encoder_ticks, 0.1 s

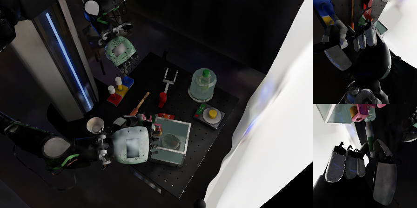R joints 0 -55 91 -101 37 82, 509 -166 257, -33 94 -12, -94 -33 0, 13, tips 43 93 66, 44 52 71, 24 75 5, 38 75 -8, 53 71 -22. L joints 15 -80 17 77 90 -18, 266 33 113, -8 -22 -97, 97 -25 -3, 22, tips 22 -96 74, 22 -48 76, 16 -73 12, 32 -74 0, 49 -73 -10. Camera 724 -396 902, -28 41 -87, 82 57 0
2052,1428,3086,896,2471,2977,13,43,93,66,44,52,71,24,75,5,38,75,-8,53,71,-22,2215,1142,2244,2926,3076,1846,22,22,-96,74,22,-48,76,16,-73,12,32,-74,0,49,-73,-10

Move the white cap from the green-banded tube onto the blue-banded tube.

2026,1396,3140,943,2474,2942,0,43,93,66,44,52,71,24,75,5,38,75,-8,53,71,-22,2215,1142,2244,2927,3076,1846,0,22,-96,74,22,-48,76,16,-73,12,32,-74,0,49,-73,-10
